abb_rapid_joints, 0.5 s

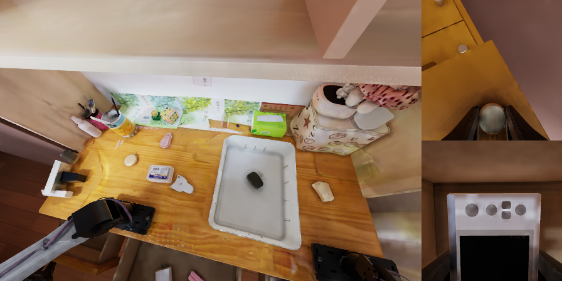R joints 152 121 11 30 19 60, -124 -220 71, 1 37 -93, 100 -1 1, 57. L joints 141 167 117 -73 44 -13, -220 677 74, 74 30 -60, 0 89 45, 22. Camera 52 5 744, 46 17 -87, 19 -98 -9
T_ROB_R: MoveAbsJ [151.8,120.6,11.3,29.5,19.4,60.3], vmax, fine, tool0;
T_ROB_R: g_MoveTo 56.8;
T_ROB_L: MoveAbsJ [141.2,166.8,117.0,-72.9,44.2,-13.1], vmax, fine, tool0;
T_ROB_L: g_MoveTo 21.9;

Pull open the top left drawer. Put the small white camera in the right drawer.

T_ROB_R: MoveAbsJ [151.0,129.2,13.9,37.5,19.1,58.5], vmax, fine, tool0;
T_ROB_R: g_MoveTo 16.0;
T_ROB_L: MoveAbsJ [142.3,166.8,117.2,-71.0,44.9,-12.5], vmax, fine, tool0;
T_ROB_L: g_MoveTo 0.0;
